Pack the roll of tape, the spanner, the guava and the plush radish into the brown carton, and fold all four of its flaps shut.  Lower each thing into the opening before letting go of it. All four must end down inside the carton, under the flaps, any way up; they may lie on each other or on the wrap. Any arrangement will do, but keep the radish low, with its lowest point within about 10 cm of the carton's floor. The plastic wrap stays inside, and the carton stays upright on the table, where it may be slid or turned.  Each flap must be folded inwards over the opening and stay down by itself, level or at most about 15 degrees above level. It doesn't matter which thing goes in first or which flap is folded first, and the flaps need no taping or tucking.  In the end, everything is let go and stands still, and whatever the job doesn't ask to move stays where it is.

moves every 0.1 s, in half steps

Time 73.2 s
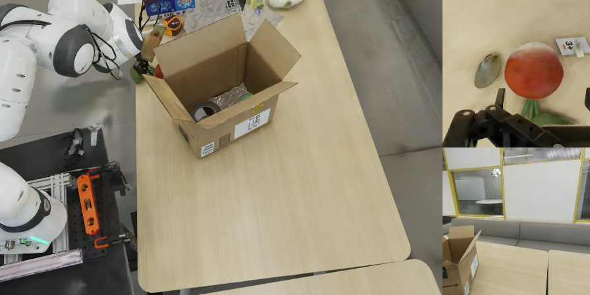C562 R438780488532593515467526409084e405644393

R543548513493498483500
R543556520496498484500
R539562526498498488500
R539562529499498489500
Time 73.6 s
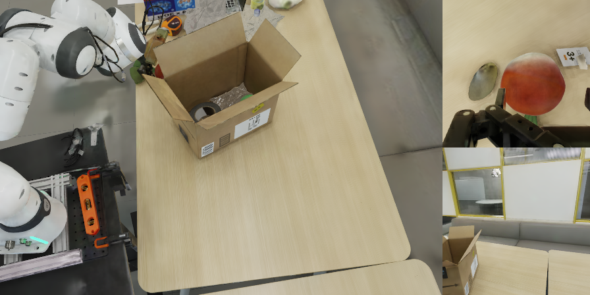C562 R442786488535593513468525409084e405649394

R539562529500498491500
R539560529500498491500
R538558527500498491500
R532552526500498491500
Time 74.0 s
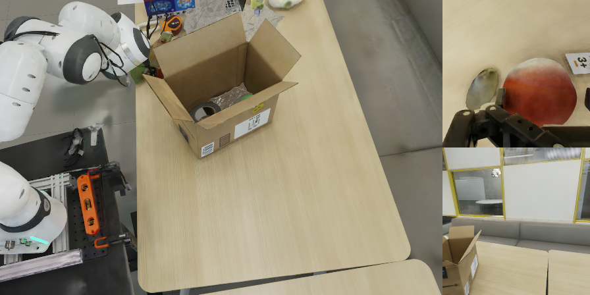C562 R445792489536592513468525408084e406655396

R530546522501498493500
R525538516501498493500
R521528514501498493500
R517522514501498493460
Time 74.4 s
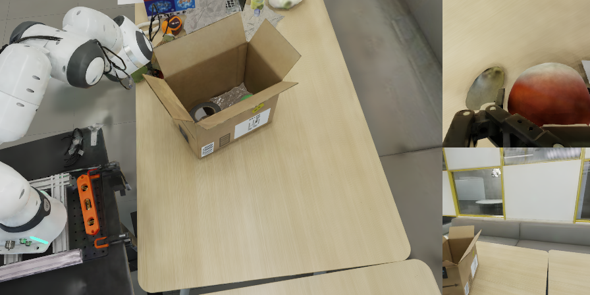C562 R446795490536592513468525408083e406659396

R515516515501498493460
R515514515501498493460
R514514513501498493460
R512516509499498494460
